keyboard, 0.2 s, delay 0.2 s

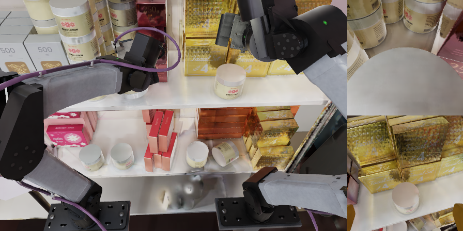R 169 291 500, 14 43 89, 98 8 -20, 92. L -130 481 591, -26 57 78, 93 -6 35, 90. Camera 567, 0 75 67, 100 0 0

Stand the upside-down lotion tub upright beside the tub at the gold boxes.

R> a11 f6 w2 i1 q2 j7 L> d7 r25 i2 e2 l8 x17
